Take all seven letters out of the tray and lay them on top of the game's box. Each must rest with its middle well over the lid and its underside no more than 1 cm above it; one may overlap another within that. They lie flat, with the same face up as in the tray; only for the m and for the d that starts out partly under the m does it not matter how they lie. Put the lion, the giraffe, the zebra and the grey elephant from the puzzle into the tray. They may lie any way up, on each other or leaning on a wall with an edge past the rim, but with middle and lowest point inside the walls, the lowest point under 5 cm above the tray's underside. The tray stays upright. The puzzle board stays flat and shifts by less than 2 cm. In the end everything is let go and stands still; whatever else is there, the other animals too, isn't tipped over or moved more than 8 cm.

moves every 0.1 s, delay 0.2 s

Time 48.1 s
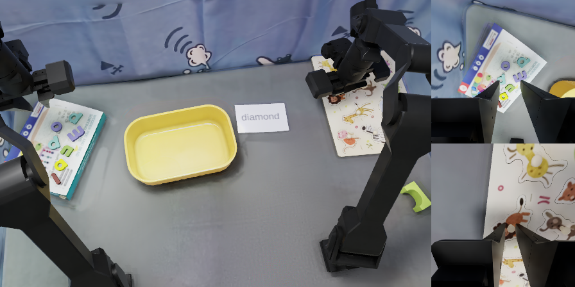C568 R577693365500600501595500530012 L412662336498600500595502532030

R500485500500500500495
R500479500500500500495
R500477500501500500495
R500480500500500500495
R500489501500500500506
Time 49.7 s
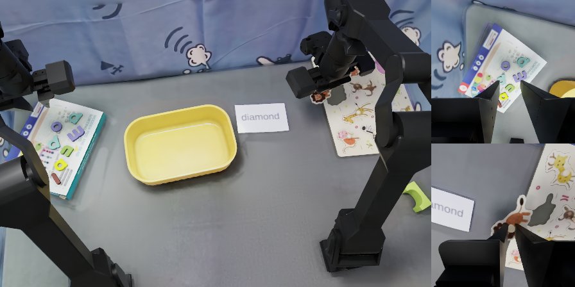C568 R559680358500600501592500539007 L412662336498600500595502532030

R433489471500484500500
R434490471500484501500
R433490472500484501500
R433491471500484500500
R434492471500485500500
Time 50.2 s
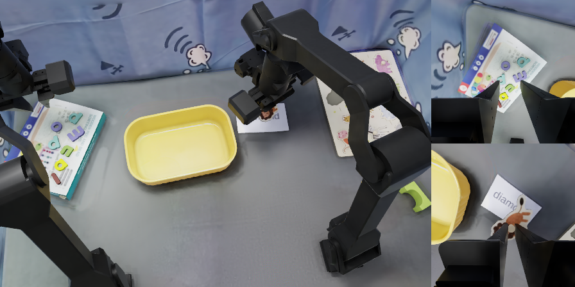C568 R526674343500600501578499563007 L412662336498600500595502532030

R434496471500486500500
R434498472500488500500
R434504472500492500500
R434509472499495500500
R438520475
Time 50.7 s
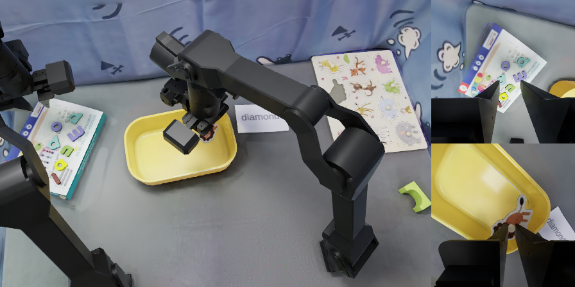C568 R489673328500600501559499581007 L412662336498600500595502532030

R442530477
R460538484
R475541491
R490529498
R497517500
